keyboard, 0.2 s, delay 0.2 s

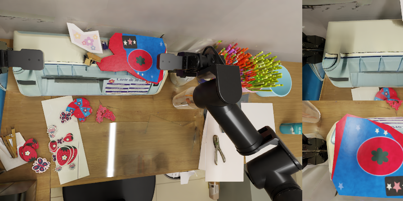R 323 729 243, -7 97 24, -4 -24 97, 0. L -207 729 220, 4 95 32, 4 31 -95, 0. Camera 842, 32 94 13, 95 -32 0

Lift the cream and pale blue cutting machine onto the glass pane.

R> a1 r1 L> d1 r2
